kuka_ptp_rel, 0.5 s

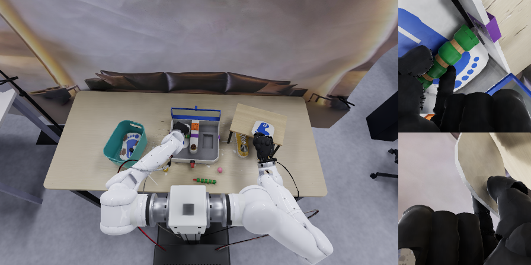R joints -130 -40 94 -112 -88 34 -28, 413 -363 238, 81 -9 -58, -57 6 -82, 4, tips -33 -142 189, -14 -144 184, -42 -128 96, -29 -131 86, -8 -124 84. L joints 60 -71 -36 -78 84 10 -32, 526 63 42, 0 -3 -100, 100 -8 0, 21, tips -11 139 198, -9 162 183, -28 134 93, -16 135 89, 2 128 78. Camera -147 -24 1279, 49 -2 -87, -2 -100 1

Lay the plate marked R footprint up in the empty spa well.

R: PTP_REL {A1 -0.03, A2 0.00, A3 0.01, A4 -0.05, A5 0.03, A6 -0.02, A7 0.07}
R: GRIP(0.0)
L: PTP_REL {A1 0.12, A2 0.92, A3 -0.31, A4 -0.47, A5 -0.30, A6 -0.44, A7 0.29}
L: GRIP(0.0)
